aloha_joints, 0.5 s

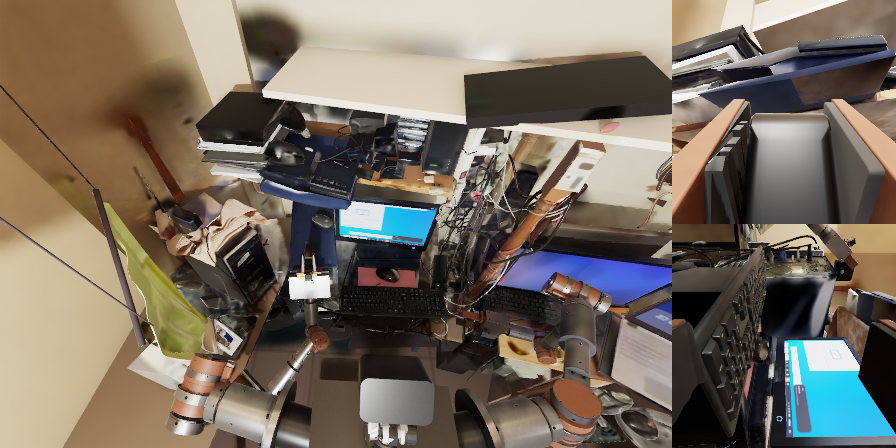R joints -19 46 -77 -85 -111 89 83, 362 -382 74, 22 98 1, 0 -1 100, 66. L joints 73 93 115 93 137 -47 65, 457 215 330, 63 6 77, 10 -100 -1, 27. Camera -86 77 1183, 63 4 -77, 5 -100 -2
[1.272, 1.632, 2.007, 1.627, 2.389, -0.824, 1.132, 0.38, -0.331, 0.806, -1.341, -1.482, -1.931, 1.556, 1.440, 0.92]

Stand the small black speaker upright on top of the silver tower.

[1.258, 1.618, 2.015, 1.601, 2.391, -0.847, 1.114, 0.28, -0.331, 0.806, -1.341, -1.482, -1.931, 1.556, 1.440, 0.92]
